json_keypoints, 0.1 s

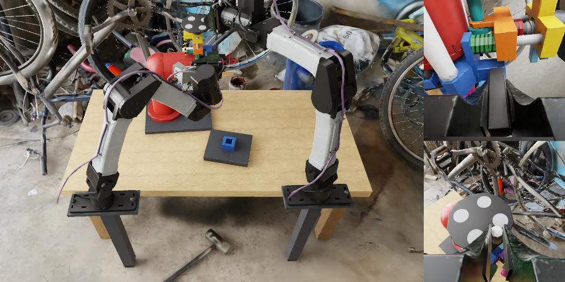R 442 -7 825, 75 65 -11, 66 -75 5, 14. L 412 -21 705, 98 13 12, -10 -9 99, 18. Camera -578 26 1402, 66 -3 -75, -4 -100 0
{"right": {"points": [351.7, -84.5, 839.2, 430.9, 6.1, 824.6, 453.4, -19.8, 826.2]}, "left": {"points": [294.3, -36.9, 690.7, 410.5, -22.5, 723.5, 414.4, -19.1, 685.5]}}

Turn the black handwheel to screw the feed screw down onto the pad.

{"right": {"points": [327.6, -68.4, 833.2, 407.0, 21.4, 822.2, 420.9, 7.0, 822.7]}, "left": {"points": [298.3, -38.3, 681.4, 415.0, -17.8, 702.8, 416.5, -15.2, 683.0]}}
